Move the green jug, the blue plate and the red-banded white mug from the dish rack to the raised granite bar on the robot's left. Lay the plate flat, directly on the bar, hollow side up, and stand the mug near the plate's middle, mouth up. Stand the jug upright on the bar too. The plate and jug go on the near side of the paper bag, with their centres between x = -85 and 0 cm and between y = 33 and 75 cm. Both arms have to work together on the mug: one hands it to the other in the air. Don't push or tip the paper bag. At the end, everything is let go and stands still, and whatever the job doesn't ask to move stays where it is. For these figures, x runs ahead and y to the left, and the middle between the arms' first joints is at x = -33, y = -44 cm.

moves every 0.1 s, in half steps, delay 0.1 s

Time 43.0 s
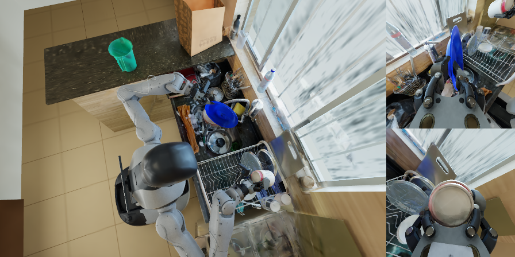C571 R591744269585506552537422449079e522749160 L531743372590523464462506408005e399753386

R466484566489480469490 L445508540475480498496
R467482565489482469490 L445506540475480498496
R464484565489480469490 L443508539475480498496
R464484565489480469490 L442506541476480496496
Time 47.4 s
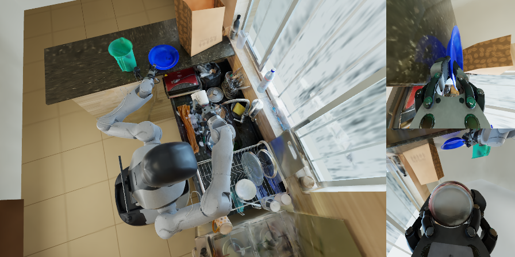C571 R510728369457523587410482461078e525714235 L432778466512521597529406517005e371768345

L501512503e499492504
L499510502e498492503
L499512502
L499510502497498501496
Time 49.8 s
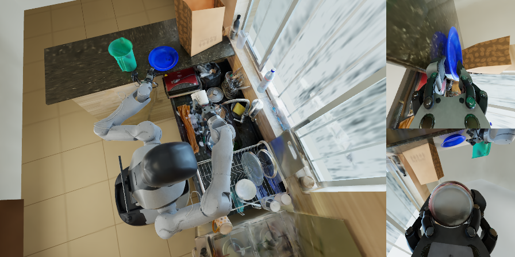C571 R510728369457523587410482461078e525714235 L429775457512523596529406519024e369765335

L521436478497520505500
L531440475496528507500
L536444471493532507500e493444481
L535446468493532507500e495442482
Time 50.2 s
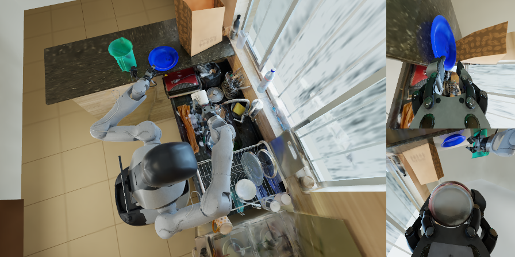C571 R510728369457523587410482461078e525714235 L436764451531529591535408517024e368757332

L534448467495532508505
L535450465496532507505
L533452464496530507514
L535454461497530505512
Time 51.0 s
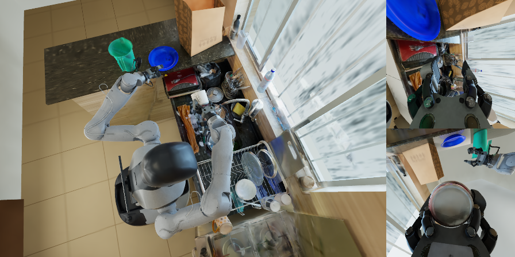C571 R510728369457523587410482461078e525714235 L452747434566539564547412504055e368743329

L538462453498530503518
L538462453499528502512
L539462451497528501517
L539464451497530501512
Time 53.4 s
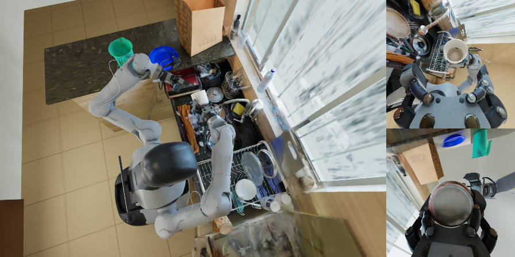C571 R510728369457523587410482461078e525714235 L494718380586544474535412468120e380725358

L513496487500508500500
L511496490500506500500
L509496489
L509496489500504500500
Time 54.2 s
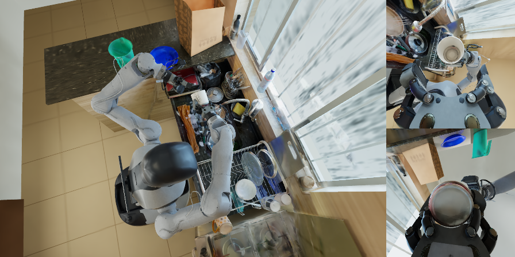C571 R510728369457523587410482461078e525714235 L498717376584544468534412466120e382724362

hold
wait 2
L517510489497500498500
L531522482493498496500
L537532476492500497500
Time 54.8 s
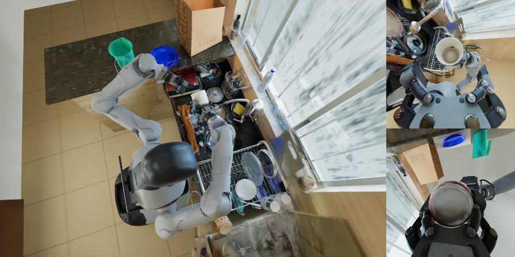C571 R510728369457523587410482461078e525714235 L501719375585542468532411468120e383724363

L536528478494500498500
L531522482494500498500
L518514488
L515512491
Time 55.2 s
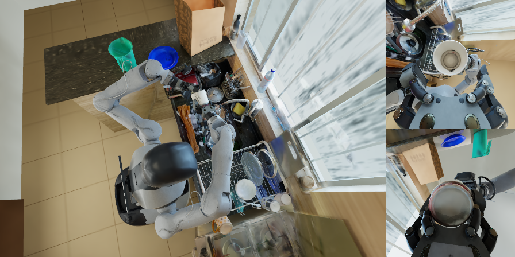C571 R510728369457523587410482461078e525714235 L507723371586540467531409471120e384726365

L517510492
L515512491
L514508493
L512506493
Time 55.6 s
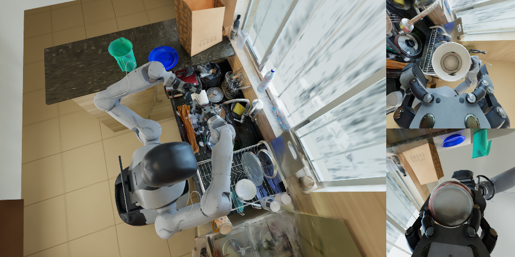C571 R510728369457523587410482461078e525714235 L510724371586540467531409472120e385726367

L510506492
L510506492
L512506493
L511506495
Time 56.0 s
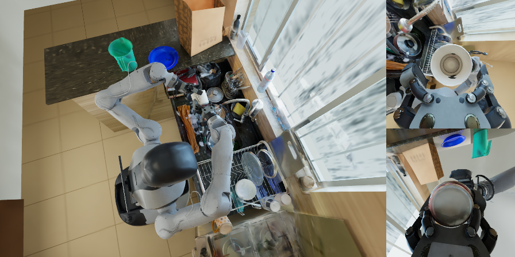C571 R510728369457523587410482461078e525714235 L512725370586540467531409472120e386725368

L505504496500500500460
L502502497500500500460
L501500498500500500460
L499500497500500500460
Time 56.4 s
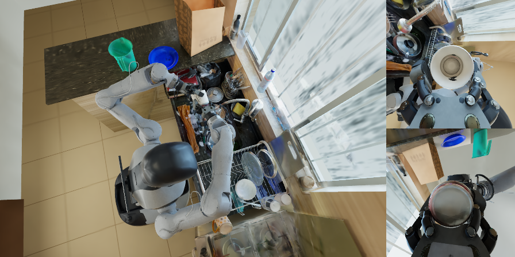C571 R510728369457523587410482461078e525714235 L513726369586540467531409472089e386725368

L499500497500500500460
L499500497500500500460
hold
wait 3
R500502500500500500540
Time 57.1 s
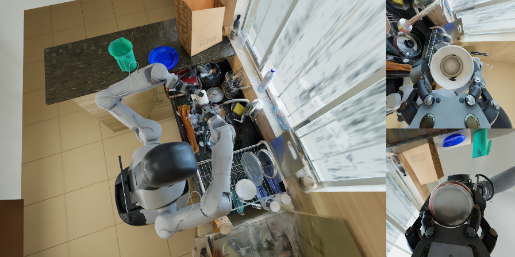C571 R510728369457523587410482461078e525714235 L513726369586540468531409472089e386725368

R500502500500500500540
R500502500500500500537
R500502500500500500517 L502496504
R500502500500500500505 L502498504
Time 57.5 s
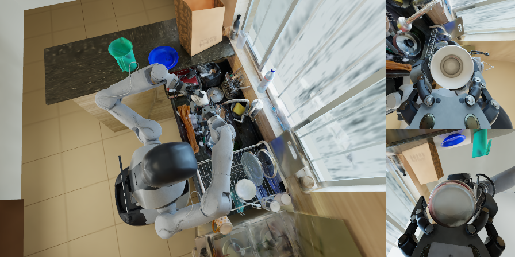C571 R509727369457523587410482461120e525714235 L513726369585540467531409472089e386725368

L501498503
L501500503
hold
R508498488
R515494474
R524488460 L492502516
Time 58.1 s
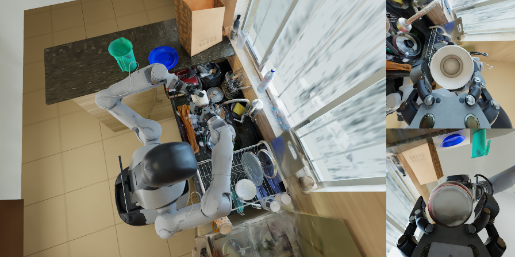C571 R510727367457523587410481460120e526713233 L513726369586540467531409472089e386725368

R528486454 L485504531
R529486452 L477506550502498501490
R529486452 L472508558504498501490
R526484453 L468510563512492503490
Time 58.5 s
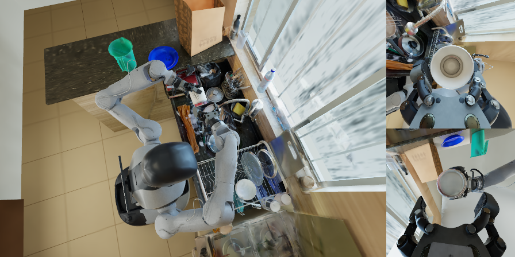C571 R515725358457523587410482460120e528712225 L508727378585541468532410470089e385725367

R526484453 L467512562519488508490
R517490470 L466512559523486508490
R509496489 L467514562525484509490
L465516561526484512490
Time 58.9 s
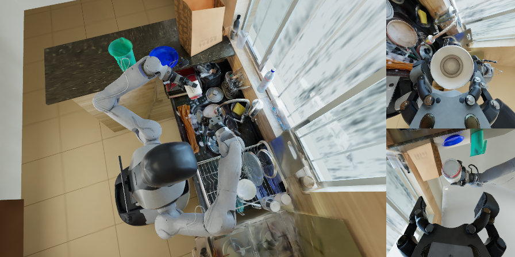C571 R518723352457522587410482460120e528711219 L502730391585550484540418459089e383724363

L465516561526484512490
L466514559526484512490
L466516559526484512490
L465516561524484511490
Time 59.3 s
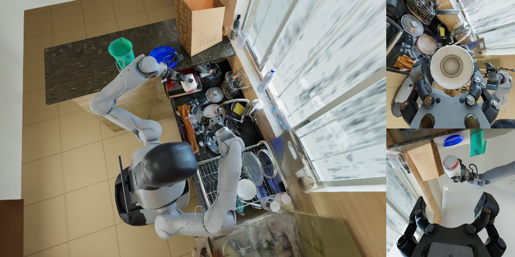C571 R518723352457523587410482460120e528711219 L495733403581558504552431449089e382721358

L465516561523486513490
L465516561521486516490
L465516561519486515490
L465516561518488517490
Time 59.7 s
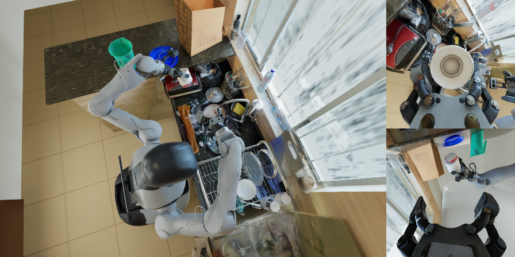C571 R518723352457523587410482461120e528711219 L487736416574564522563446445089e382717354

L465516561517488518490
L463518560514488519490
L463518560512488518490
L465516561512488518490
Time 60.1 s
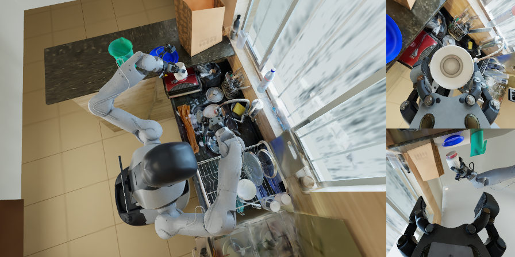C571 R518723352457523587410482461120e528711219 L480740429563570535574461445089e384713354

L465516561512488518490
L463518560511490517490
L463518560509490515490e513492516
L465518561508490517490
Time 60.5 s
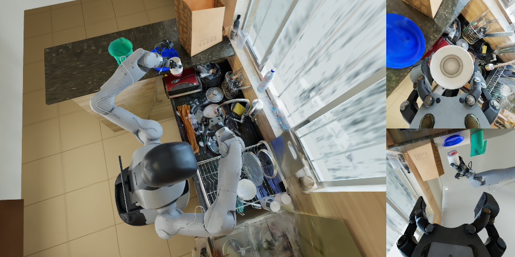C571 R518723352457523587410482461120e528711219 L472743441551573545582475448089e387710355

L466518559506490516490
L464520558507490514490
L463520560506490513490
L464520558504490512490
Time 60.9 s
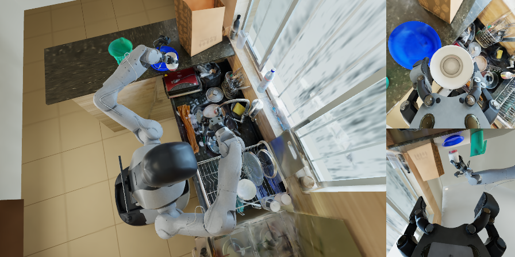C571 R518723352457523587410482461120e528711219 L465747453540576552587486453089e391708359

L463520560507490512490
L464522558509490508490
L464522558507490507490
L464524555507490504490
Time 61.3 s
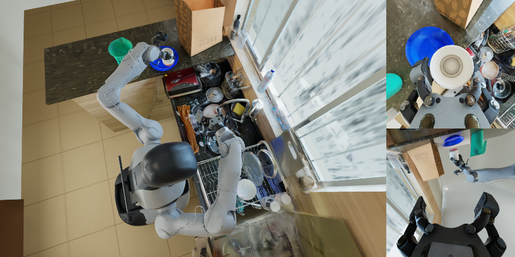C571 R518723352457523587410482461120e528711219 L458751465531575558591494459089e394708363

L464526558509490501490
L478518533506496502490
L481516526504496501490
L479516532506494502490
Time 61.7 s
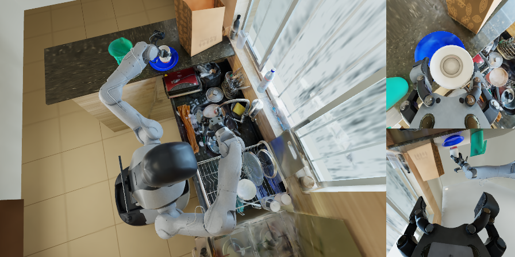C571 R518723352457523587410482461120e528711219 L453755474528572563593497462089e395710366

L478520533506494502490
L488512518e496514509
L490512512e496514509
L490512515503496499490
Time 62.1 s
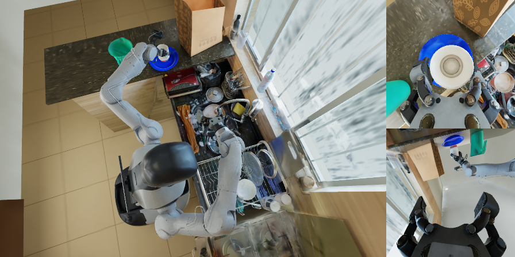C571 R518723352457523587410482461120e528711219 L450758478526571565593499464089e395712368

L489512517
L492510512
L493506510
L495506508502498501490
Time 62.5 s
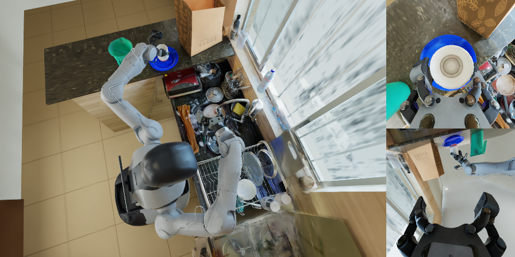C571 R518723352457523587410482461120e528711219 L448761481525571566594499466089e395713369

L495506508
L495506508502498501490
L493506510
L496504507
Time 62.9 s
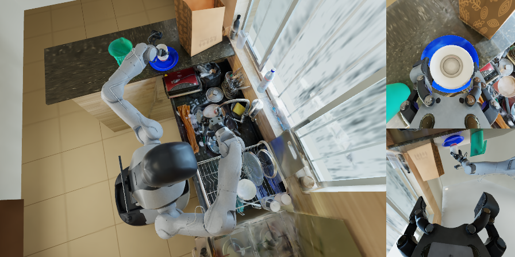C571 R518723352457523587410482461120e528711219 L448762483524570567594500467089e395714370

L496502502
hold
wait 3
L501510503
L501524506
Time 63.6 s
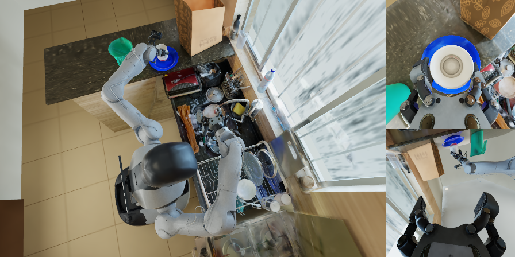C571 R518723352457523587410482461120e528711219 L447763483524570568594500467089e395714370

L503532507500498500490
L502532504
L502526501
L500524500
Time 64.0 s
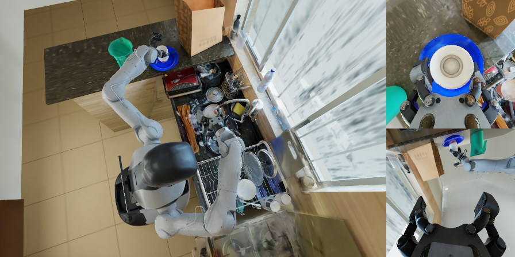C571 R518723352457523587410482461120e528711219 L447769484523570568595500468089e395716372

L502518501
L503518499
L501510498500500500533
L500504500500500500533
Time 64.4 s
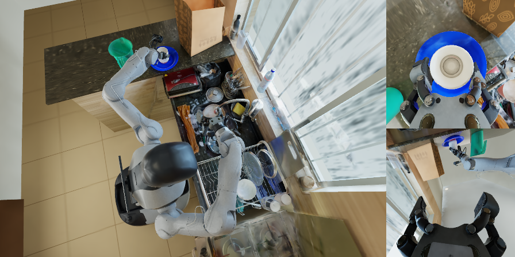C571 R518723352457523587410482461120e528711219 L448772484523569568595500468093e395716372

L500502500500500500527
L500502500500500500508
hold
L499504497
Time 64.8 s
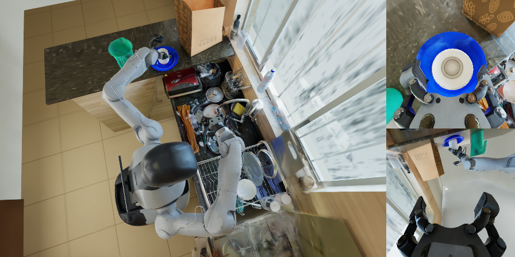C571 R518723352457523587410482461120e528711219 L448771485523569568595500468120e394716372

L499504497
L497492491
L494478484
L494466477
L494460472
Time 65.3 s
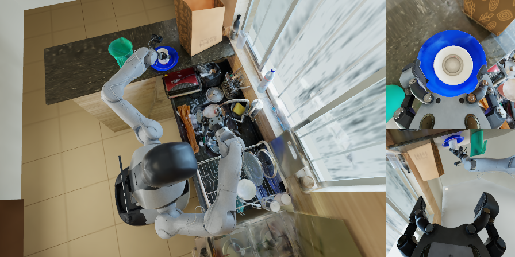C571 R518723352457523587410482461120e528711219 L446768482523569568595500468120e393715369

L493454471
L493452471
L494442470
L491434466
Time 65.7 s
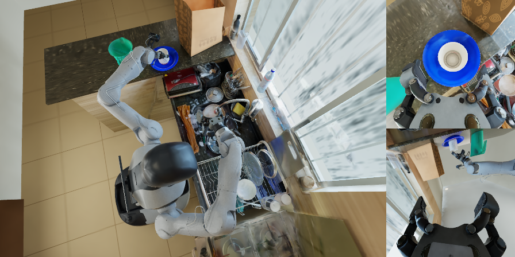C571 R518723352457523587410482461120e528711219 L444759475523570568595500468120e391711363

L493440471
L495452478
L502476487
L503490495
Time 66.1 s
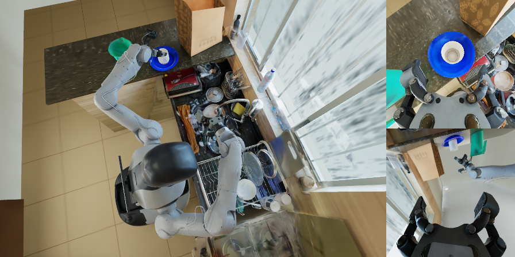C571 R518723352457523587410482461120e528711219 L442749471523569569595500468120e390709358

L504500498
hold
hold
hold
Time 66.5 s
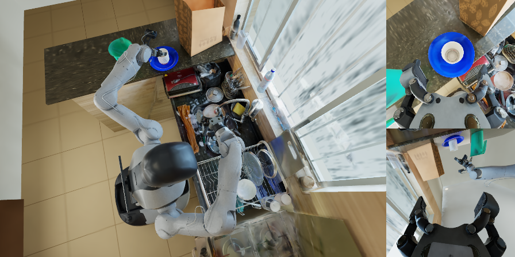C571 R518723352457523587410482461120e528711219 L443749471523569568595500468120e390709358

hold
hold
hold
hold
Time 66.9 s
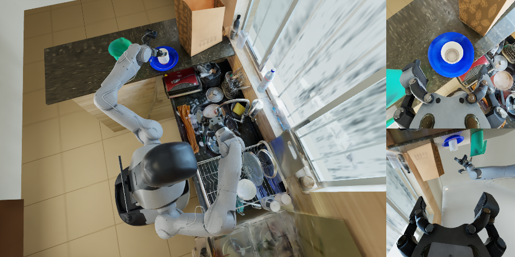C571 R518723352457523587410482461120e528711219 L443749471523569568595500468120e390709358

hold
hold
hold
hold
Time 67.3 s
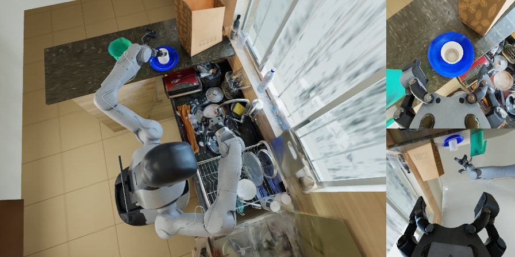C571 R518723352457523587410482461120e528711219 L443749471523569568595500468120e390709358

done
